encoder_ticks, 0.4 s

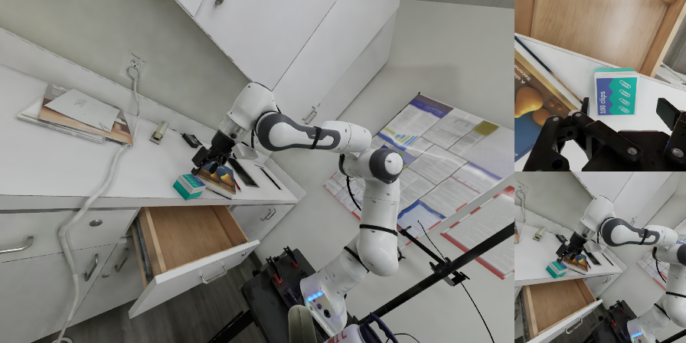R joints 8 35 38 -92 -25 118 35, 539 424 103, 1 -1 -100, -28 96 -1, 88. Camera 156 789 374, 49 -83 -26, -59 -54 61
2138,2445,2477,1006,1767,3395,2450,88

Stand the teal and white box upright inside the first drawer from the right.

2143,2470,2478,1051,1767,3371,2418,88
